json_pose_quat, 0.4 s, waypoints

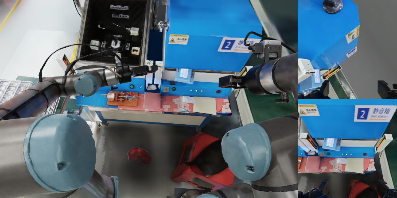R 369 -306 422, 46 1 -89, 2 -100 0, 88. L 520 -52 293, 25 -97 5, -53 -9 84, 88. Camera 41 -38 882, 49 1 -87, 7 -100 2
{"right": {"position": [0.369, -0.306, 0.422], "rotation": [0.001, -0.972, -0.011, -0.236], "gripper": 0.088}, "left": {"position": [0.520, -0.052, 0.293], "rotation": [0.666, 0.679, -0.108, 0.289], "gripper": 0.088}}

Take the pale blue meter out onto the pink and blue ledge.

{"left": {"position": [0.535, -0.119, 0.184], "rotation": [0.709, 0.634, 0.051, 0.303]}}
